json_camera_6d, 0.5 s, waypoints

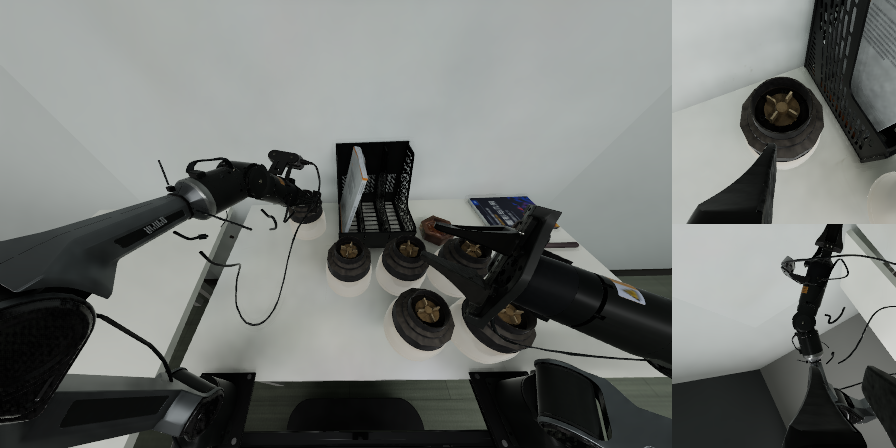R 125 24 234, -84 -37 39, -26 91 31, 35. L -97 -70 530, 27 3 96, 93 26 -27, 99. Camera 539, -3 -68 -73
{"right": {"position": [0.125, 0.024, 0.234], "rotation": [0.466, -0.156, 0.871, -0.264, 0.915, 0.305], "gripper": 0.035}, "left": {"position": [-0.097, -0.070, 0.530], "rotation": [0.262, -0.964, -0.039, 0.926, 0.263, -0.270], "gripper": 0.099}}

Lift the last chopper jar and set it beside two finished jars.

{"right": {"position": [0.126, 0.024, 0.235], "rotation": [0.240, 0.383, 0.892, -0.489, 0.841, -0.230], "gripper": 0.036}, "left": {"position": [-0.121, -0.107, 0.576], "rotation": [0.165, -0.986, -0.019, 0.967, 0.165, -0.194], "gripper": 0.100}}
